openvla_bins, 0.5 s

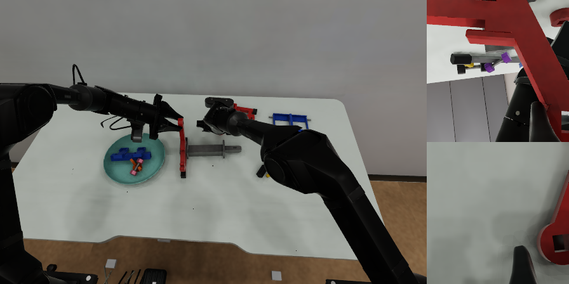R 21 -48 793, 5 9 99, 100 7 -5, 53. L -108 -58 685, 84 24 50, -2 -89 46, 32. Camera 658, 0 -58 -82

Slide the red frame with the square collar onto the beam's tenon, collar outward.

126 130 141 129 127 127 133 128 128 128 128 128 128 0
